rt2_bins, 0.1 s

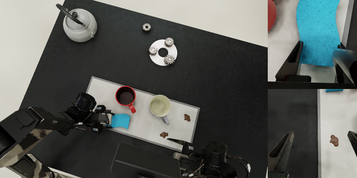R 219 -112 138, -1 74 -67, 100 0 -1, 90. L 269 134 21, 13 -71 -70, -98 -19 1, 52. Camera 285 39 810, 19 6 -98, 29 -96 0

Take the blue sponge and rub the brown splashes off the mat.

0 128 128 128 128 128 128 27 128 123 127 128 128 128 227
